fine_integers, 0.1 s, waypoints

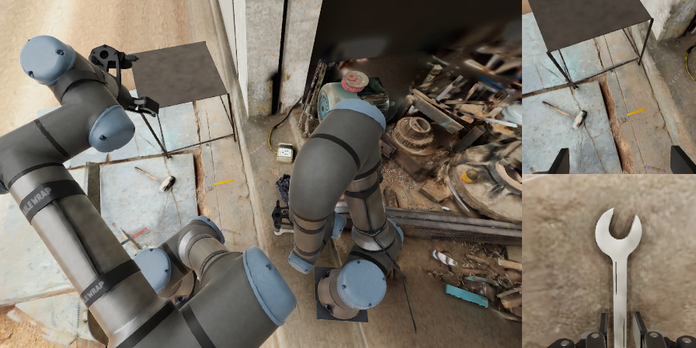R 252 -161 -27, 0 -10 -99, 100 0 0, 26. L 373 340 515, 46 -1 -89, 0 -100 1, 87. Camera -121 -10 1073, 50 1 -87, 5 -100 2
25219,-16089,-2736,21711,21666,-1078,2561,37345,33992,51521,30462,-41,7410,8704

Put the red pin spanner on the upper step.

25229,-16074,-2635,21698,21639,-1136,2519,37346,33992,51523,30462,-41,7410,8703
